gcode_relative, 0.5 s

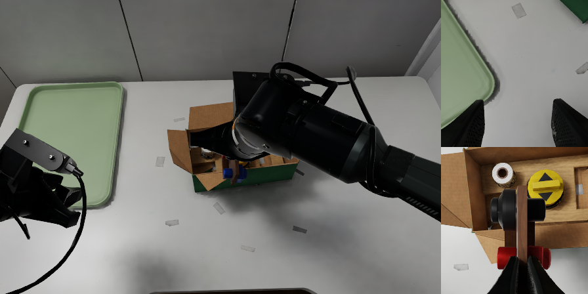R 290 -34 234, 41 14 -90, 5 -99 -13, 6. L 228 248 211, 50 -29 -82, -51 -86 0, 42. Camera -1 -2 698, 53 -1 -85, -2 -100 0

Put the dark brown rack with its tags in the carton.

T1 G91 G1 X42.5 Y-35.6 Z-1.5 A-3.2 B0.7 C0.9 S0.0
T2 G91 G1 X0.0 Y0.0 Z0.0 A0.0 B0.0 C0.0 S40.9
